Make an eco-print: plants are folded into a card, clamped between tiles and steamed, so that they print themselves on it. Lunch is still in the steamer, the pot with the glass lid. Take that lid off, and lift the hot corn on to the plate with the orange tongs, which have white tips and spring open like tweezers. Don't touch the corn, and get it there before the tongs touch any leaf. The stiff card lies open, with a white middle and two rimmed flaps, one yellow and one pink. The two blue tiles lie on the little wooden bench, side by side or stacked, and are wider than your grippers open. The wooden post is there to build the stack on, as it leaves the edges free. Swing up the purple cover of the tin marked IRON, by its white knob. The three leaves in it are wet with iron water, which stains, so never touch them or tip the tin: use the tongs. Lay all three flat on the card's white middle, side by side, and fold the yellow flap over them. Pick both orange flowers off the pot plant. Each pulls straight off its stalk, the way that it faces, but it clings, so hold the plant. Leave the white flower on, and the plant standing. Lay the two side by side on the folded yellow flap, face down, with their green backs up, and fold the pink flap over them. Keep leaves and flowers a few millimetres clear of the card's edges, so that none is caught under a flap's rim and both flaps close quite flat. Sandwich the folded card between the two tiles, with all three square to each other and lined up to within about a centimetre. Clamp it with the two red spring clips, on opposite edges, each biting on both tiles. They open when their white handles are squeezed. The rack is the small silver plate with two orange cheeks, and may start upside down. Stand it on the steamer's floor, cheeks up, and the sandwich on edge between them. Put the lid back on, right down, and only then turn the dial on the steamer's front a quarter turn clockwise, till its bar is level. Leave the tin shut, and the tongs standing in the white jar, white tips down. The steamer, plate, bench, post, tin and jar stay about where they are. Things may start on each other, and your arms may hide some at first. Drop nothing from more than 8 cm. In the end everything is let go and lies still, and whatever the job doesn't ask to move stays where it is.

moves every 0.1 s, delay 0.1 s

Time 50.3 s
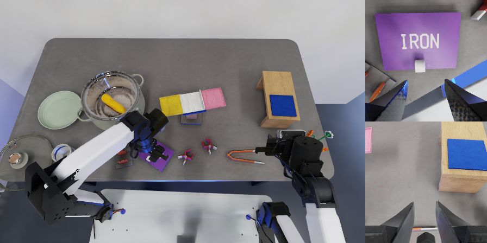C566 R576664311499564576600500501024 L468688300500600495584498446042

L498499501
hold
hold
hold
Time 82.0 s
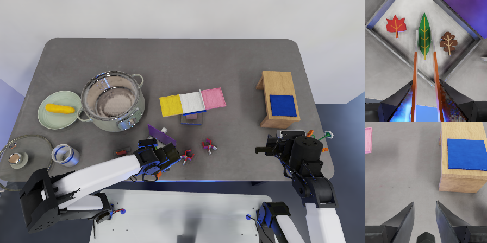C566 R576664311499564576600500501024 L475700293496597523599500517027

L497482502
L496471502
L495461503503501501490
L486447507510506505490
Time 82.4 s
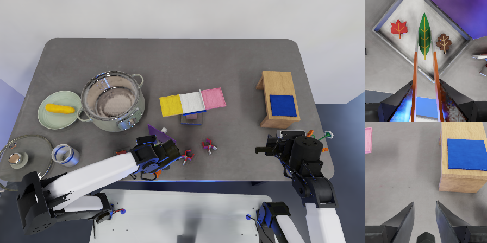C566 R576664311499564576600500501024 L475691293497597523599499517027

L476439512517511509490
L491445523520512499490
L511455531520512488490
L535470541515511483490
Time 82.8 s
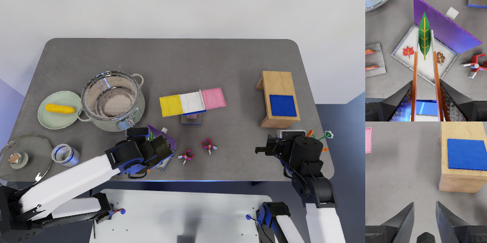C566 R576664311499564576600500501024 L472671298503592539600495505027

L549478548512510484490
L553483552506509493490
L550482554502507502490
L545482556499505509490
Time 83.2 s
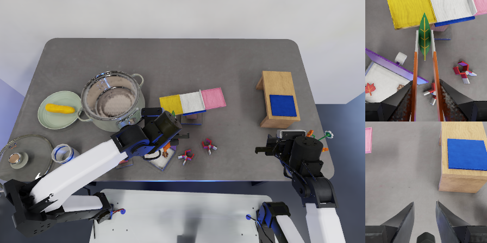C566 R576664311499564576600500501024 L494662318521586546598480491027

L539486554496505514490
L531495547494505516490
L524503540494504515490
L509517521496502511490
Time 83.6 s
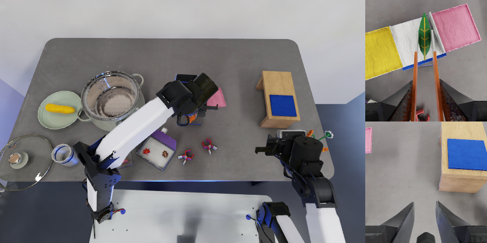C566 R576664311499564576600500501024 L510658335513590541599492486027

L496528505498501507490
L496514503
L500499507504500499490
L499495507504499499490
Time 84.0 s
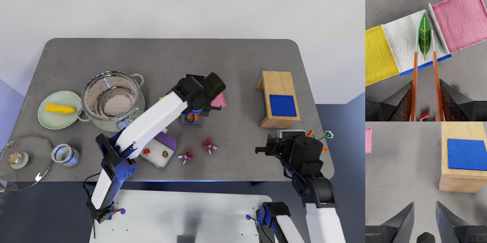C566 R576664311499564576600500501024 L511667337506593536599500484027

L498497505503499500490
L498497505
L498497505
L499497504
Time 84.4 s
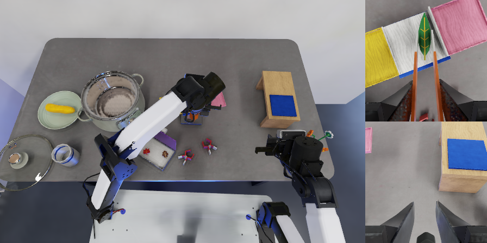C566 R576664311499564576600500501024 L511666338506593537599499485027

L499498503
hold
hold
hold
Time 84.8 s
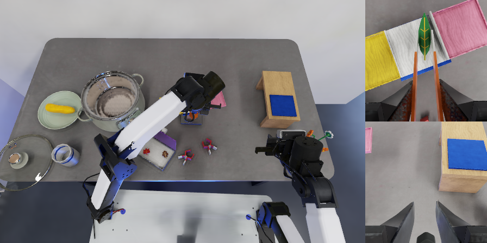C566 R576664311499564576600500501024 L510665338506592539599500485027

hold
L501508499
L502517499
L503516500
L504511501
L503506500
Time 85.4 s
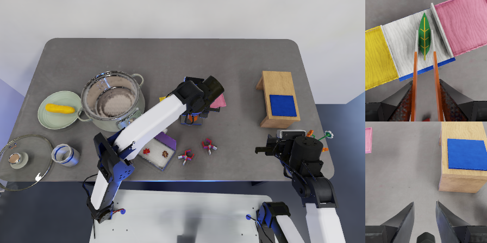C566 R576664311499564576600500501024 L510671338505592538599501485027

L502506500
L502504500500500499514
L502502500500500499507
hold
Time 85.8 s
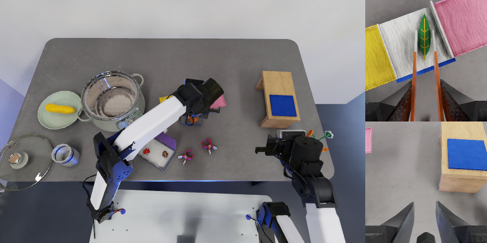C566 R576664311499564576600500501024 L511673338506592539599500485036

hold
hold
hold
hold
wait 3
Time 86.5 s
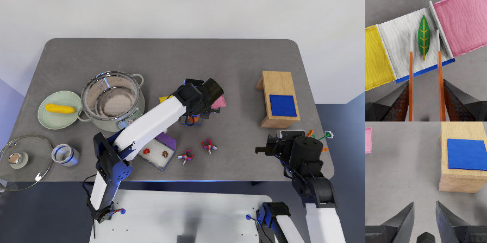C566 R576664311499564576600500501024 L511673338506592539599500485035

hold
L500490499
L500480499
L496472497
L492473494498500503500
